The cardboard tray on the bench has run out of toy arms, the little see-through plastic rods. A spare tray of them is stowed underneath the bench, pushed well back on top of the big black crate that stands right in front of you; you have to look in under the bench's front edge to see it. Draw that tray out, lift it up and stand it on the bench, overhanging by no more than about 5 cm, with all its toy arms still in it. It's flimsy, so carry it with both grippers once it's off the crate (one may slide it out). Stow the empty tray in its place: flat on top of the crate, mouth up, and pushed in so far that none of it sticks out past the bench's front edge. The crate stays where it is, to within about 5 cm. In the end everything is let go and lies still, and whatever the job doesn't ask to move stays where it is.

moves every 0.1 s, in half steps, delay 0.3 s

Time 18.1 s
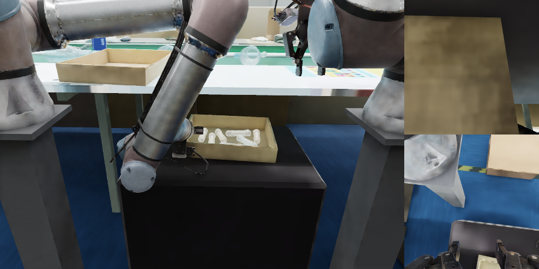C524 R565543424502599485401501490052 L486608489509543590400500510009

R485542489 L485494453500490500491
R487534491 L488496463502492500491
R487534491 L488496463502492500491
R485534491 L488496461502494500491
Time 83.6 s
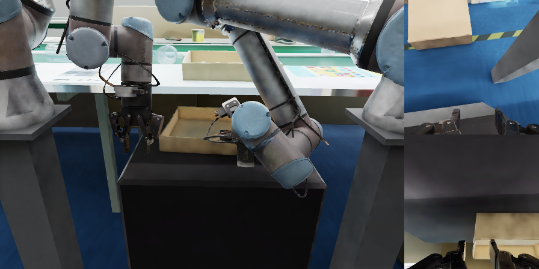C524 R531598449509554584401500510035 L456592415496597476401500516050

R500498492
R500498492498502500500
R500498494
R498498496
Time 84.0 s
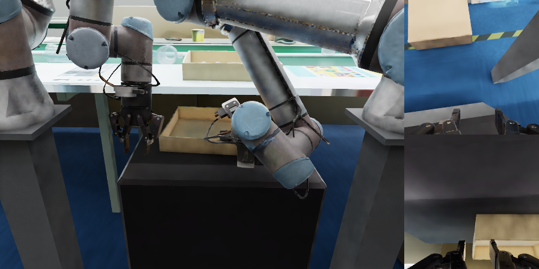C524 R531598448509554584400500510035 L456592415496597476401500516050

hold
hold
hold
hold
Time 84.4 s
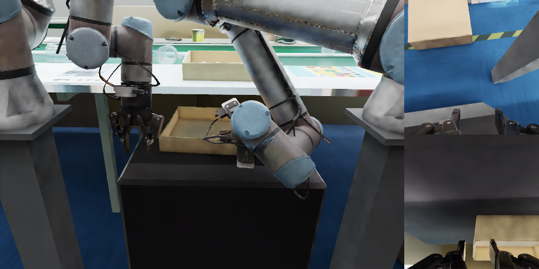C524 R531598447509555583401501511035 L456592415496597476401500516050

hold
hold
hold
hold
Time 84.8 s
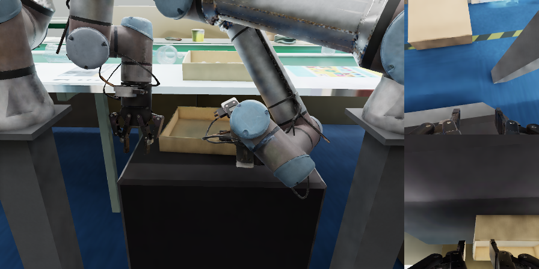C524 R530597447509555583401500511035 L456592415496597476401500516050

hold
hold
hold
hold
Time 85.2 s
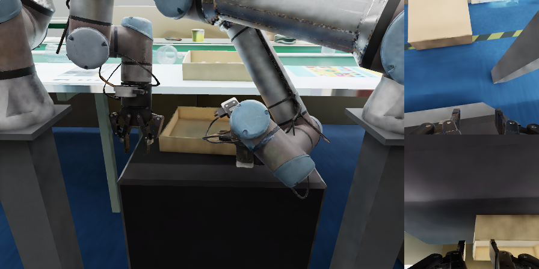C524 R530597447509555583401500511035 L456592415496597476401500516050

hold
hold
hold
hold
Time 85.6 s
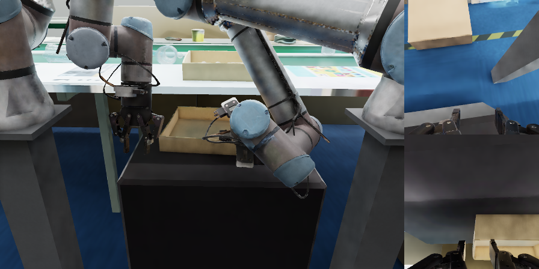C524 R530597447509555583401500511035 L456592415496597476401500516050

hold
hold
hold
hold
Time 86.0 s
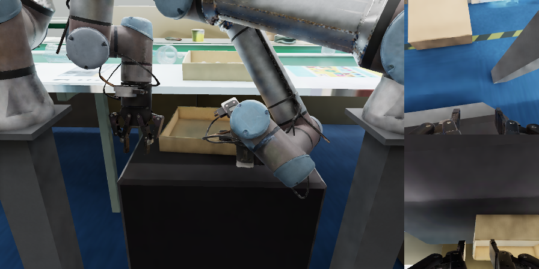C524 R530597447509555583401500511035 L456592415496597476401500516050

done
